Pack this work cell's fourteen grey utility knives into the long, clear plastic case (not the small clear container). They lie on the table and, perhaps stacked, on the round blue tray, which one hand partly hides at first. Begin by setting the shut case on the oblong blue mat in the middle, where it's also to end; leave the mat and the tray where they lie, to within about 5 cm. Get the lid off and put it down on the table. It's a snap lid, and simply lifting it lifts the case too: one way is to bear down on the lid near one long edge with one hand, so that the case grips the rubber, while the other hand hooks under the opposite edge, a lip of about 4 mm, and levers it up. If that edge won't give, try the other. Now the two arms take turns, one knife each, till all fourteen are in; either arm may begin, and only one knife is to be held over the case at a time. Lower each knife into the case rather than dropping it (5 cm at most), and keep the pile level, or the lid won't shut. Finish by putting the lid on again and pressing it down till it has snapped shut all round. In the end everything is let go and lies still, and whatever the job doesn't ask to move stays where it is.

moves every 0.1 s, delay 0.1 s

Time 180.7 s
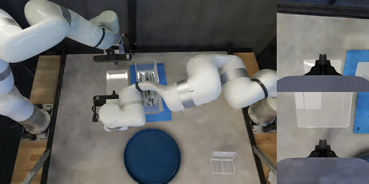C564 R473740317499600509400499491000e576650326 L466735405501600494600500509000e403610348

R500504507494500499500 L498515498503500501500
R501505507494500499500 L499515498503501500500
R500506506496500500500 L498515497
R501508505 L498514497501500501500
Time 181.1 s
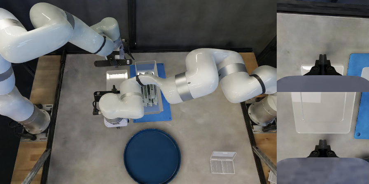C564 R473741320500600501400500491000e576650330 L466741405501600499600499508000e405611349

R501506502 L499510497
R500505501 L500506496
R500503502 L500503498
R500502502 L500503498
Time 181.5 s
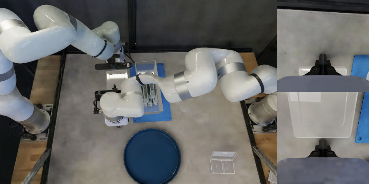C564 R473744321500600500400500491000e575650331 L466744404500600499600500508000e407612350

R500501502 L500502498
R500500502 L499501497
R500500503 L500500497
R500500504 L501500496
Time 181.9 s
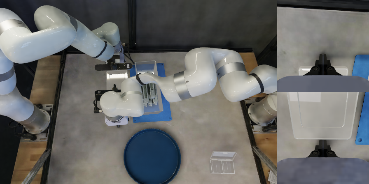C564 R473744322500600500400500491000e575651332 L466745403500600499600500508000e407612350

R500500504 L501500496
R500500503 L500501497
R500499504 L500499498
R500497504 L500498498
R502493504 L502494498
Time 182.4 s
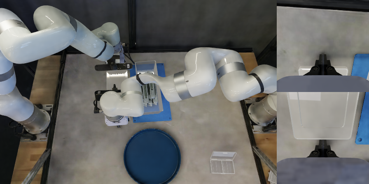C564 R473744322500600500400500491000e576650332 L466744403500600500600500509000e407611349

R503489503 L504490498
R504488503 L506488498
R505488503 L506489498
R505488504 L506489498
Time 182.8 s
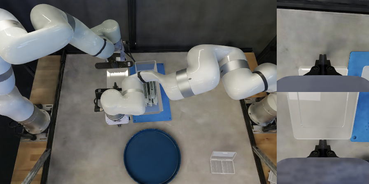C564 R475739322500600500400500491000e577646332 L467739403500600500600500509000e405610348

R505488504 L506489498
R505488503 L507488498
R505488503 L506488498
R505488504 L506489499
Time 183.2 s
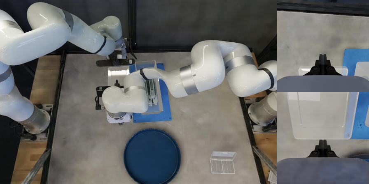C564 R477735322500600500400500491000e579642332 L469735403500600500600500509000e404609347

R505489504 L506489499
R505489503 L506489498
R505488503 L507488498
R505488503 L507488498
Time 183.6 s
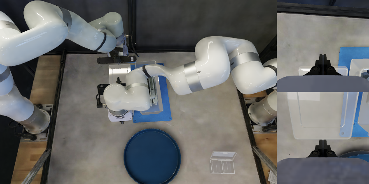C564 R479730323500600500400500491000e581638333 L471730404500600500600500509000e403609346

R505488503 L507488498
R505488503 L506489498
R505488503 L506489498
R503493503 L505494498
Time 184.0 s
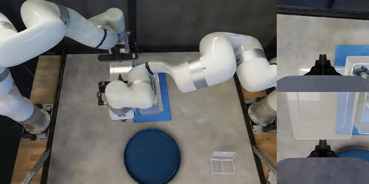C564 R481725323500600500400500491000e583635333 L473726404500600500600500509000e402608345

R501498503 L503498497
R500501502 L501501497
L501501497
L501501497
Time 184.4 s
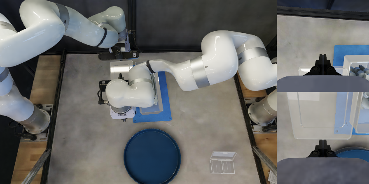C564 R481724323500600500400500491000e584633333 L473724404500600500600500509000e402608345

L501501497
L501501497
L501501497
L501501497
L501501497
L501501497
L501501497
L501501497
R506499503 L506501498
R512499503 L512501499
R515500504 L515501499
R515501504 L515501499
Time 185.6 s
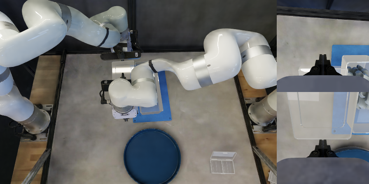C564 R484724323499600500400499491000e586631333 L476724404500600500600500509000e404609345

R515501504 L514501500500500500500
R515501504 L515501500
R515501504 L515501499
R515501504 L515500499
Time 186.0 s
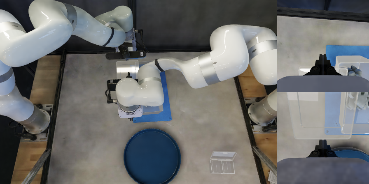C564 R491724324499600500400499491000e591625334 L482724405500600500600500509000e407611347

R515500504 L515500500
R515500504 L515501500
R515501504 L515501499
R515501504 L515501499
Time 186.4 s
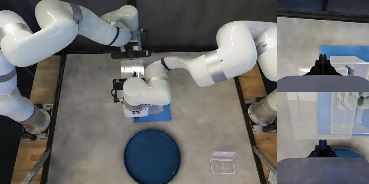C564 R496724325499600500400499491000e594622334 L487724406500600500600500509000e410613348

R515501504501499499500 L515501500
R514500504 L514501499500500500500
R508500503 L510500498
R508500503 L509500498
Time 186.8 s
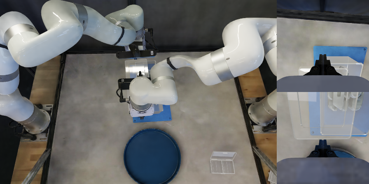C564 R501724326500600500401500490000e598618335 L492724407500600500600500510000e413615350

R509500503 L510501499
R509500503 L510501499
R509500503 L510501499
R508500503 L509500499
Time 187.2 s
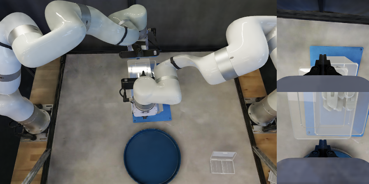C564 R505724326500600500401500490000e601616335 L496724407500600500600500510000e415617351

R508500503 L509500499
R507501503 L508500498
R506501503 L507501498
R505500503 L506501498
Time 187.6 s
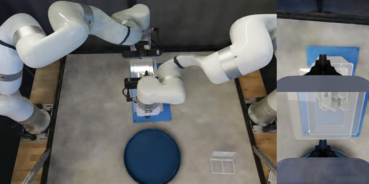C564 R507724327500600500401500490000e603615335 L498724408500600500600500510000e417618351

R505500503 L506501498
R505500502 L506500498
R504500502 L505500498
R504500503 L505501498
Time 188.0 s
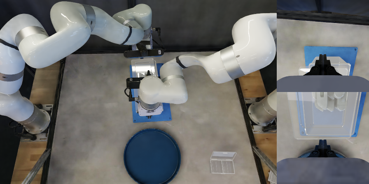C564 R509724327500600500401500490000e604614335 L500724408500600500600500510000e418619352

R503500502 L504501498
R503500502 L504501498
R502500502 L504500498
R502500502 L504500498
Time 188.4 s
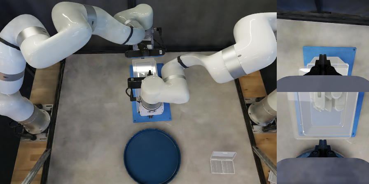C564 R510724327500600500401500490000e605613335 L501724408500600500600500510000e419620352

R502500502 L504500498
R503500502 L504501498
R503500502 L504501498
R503500502 L503501498
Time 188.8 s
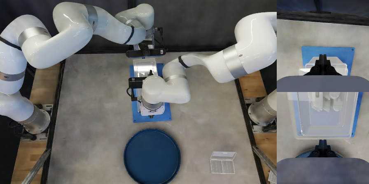C564 R511724327500600500401500490000e605613335 L502724408500600500600500510000e419621352

R502500502 L503500498
R502500502 L504500498
R502500502 L504500498
R503500502 L504501497
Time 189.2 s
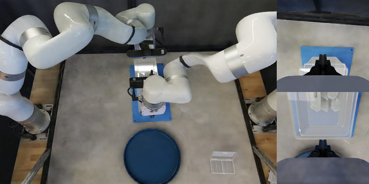C564 R512724328500600500401500490000e606613335 L503724408500600500600500510000e420621352

R502500502 L503501497
R501500502 L502501497
L501500497
L501500497
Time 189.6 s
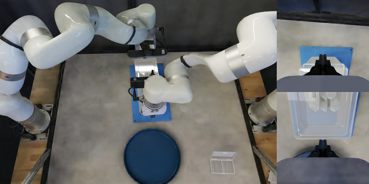C564 R513724328500600500401500490000e607612335 L504724408500600500600500510000e420622353

L501500497
L501501497
L501501498
L501501497
L501500497
L501500497
L501501497
L501501497
L501501497
L501501497
R500503502 L502504498
R500506502 L502507498
R501507502 L502508497
R501506502 L501506497
R500505502 L501506497
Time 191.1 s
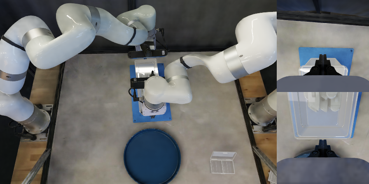C564 R513726328500600500401500490000e606613335 L504726409500600500600500510000e421622353

R500506502 L501506497
R501504498 L501504501
R502502494 L500503504
R501498495 L500498503499499500500
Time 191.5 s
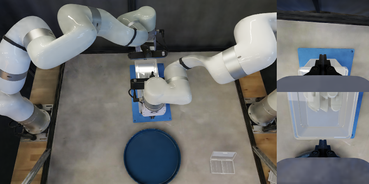C564 R513727328500600501400500490000e606613335 L504728409500600500600500509000e421623353

R500493496501499500500 L499492502498499500500
R500490497 L500489503
R499490497502499501500 L500489503499499499500
R499494502501500501540 L500493497499500499540
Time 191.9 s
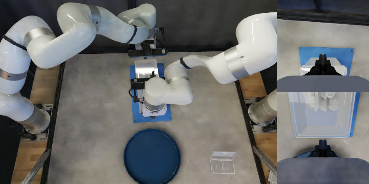C564 R513725328500600503400500490000e606612335 L504725408500600497600500510000e421623354

R499498504500499500540 L501497494500500500540
R499500507500500500540 L501500493500500500540
R499500505500500500523 L501500493500500500523
R500500505500500500510 L500499494500500500511
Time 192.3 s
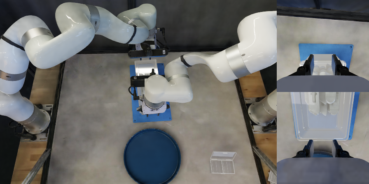C564 R513724330500600503401500490047e607612335 L504725406500600497599500510046e420622353

R499500504 L500499494
R499500503 L500499495
R499500503 L500500496
R500500503 L501500496
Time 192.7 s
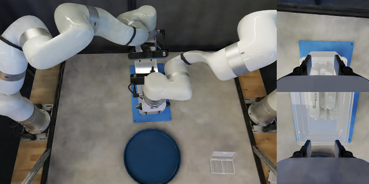C564 R512724332500600503400500490049e607612336 L504725404500600497600500510050e420621352

R500500502 L500500496
R500500501 L500499497
R499500501 L500499498
R499500501 L500499498
